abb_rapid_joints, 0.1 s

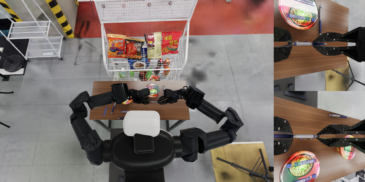R joints -34 -71 55 -118 -25 25 49, 356 -169 102, 2 61 -79, 100 -3 1, 8. L joints -65 32 -81 -112 47 54 -23, 358 -81 114, -2 -59 -81, -100 4 0, 5. Camera -11 23 1354, 35 -1 -94, -6 -100 -1
T_ROB_R: MoveAbsJ [-34.3,-71.0,55.0,-117.6,-24.7,25.3,48.9], vmax, fine, tool0;
T_ROB_R: g_MoveTo 8.4;
T_ROB_L: MoveAbsJ [-65.0,32.0,-80.6,-112.2,46.7,54.0,-23.1], vmax, fine, tool0;
T_ROB_L: g_MoveTo 4.9;

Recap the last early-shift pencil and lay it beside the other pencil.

T_ROB_R: MoveAbsJ [-34.2,-71.2,55.1,-117.5,-24.6,25.2,48.8], vmax, fine, tool0;
T_ROB_R: g_MoveTo 0.0;
T_ROB_L: MoveAbsJ [-65.0,32.0,-80.6,-112.6,46.9,54.6,-22.7], vmax, fine, tool0;
T_ROB_L: g_MoveTo 0.0;
